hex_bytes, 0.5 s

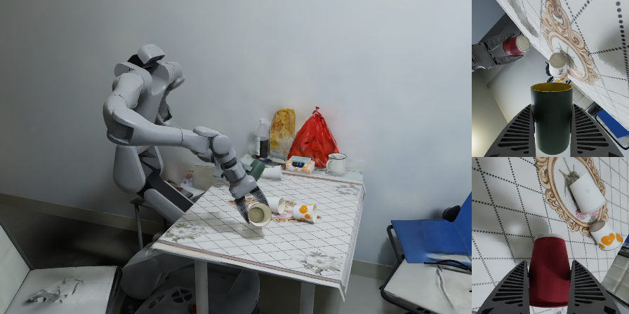R 83 778 1492, 43 90 10, 84 -44 32, 83. L 81 750 1841, 70 3 -72, 49 71 51, 71. Camera 868, 0 34 94, 100 0 0

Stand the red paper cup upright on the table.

9887D97E36906943F957E84F7BB5917D978AA5E741
